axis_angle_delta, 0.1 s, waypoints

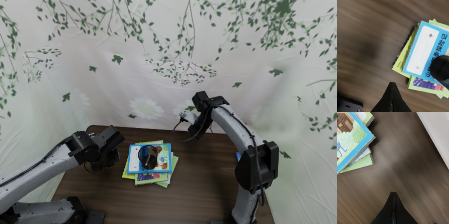R 352 -141 172, 10 22 -97, 83 -55 -4, 0. L 192 209 175, 33 4 -94, 43 -89 11, 0. Camera -112 -33 826, 68 2 -73, 6 -100 3

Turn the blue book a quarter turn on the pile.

right position: 1.7 4.1 -1.0; rotation: 0.31 -0.07 0.95 10.4
left position: -0.9 -1.1 -2.0; rotation: -0.04 -0.09 1.00 6.3
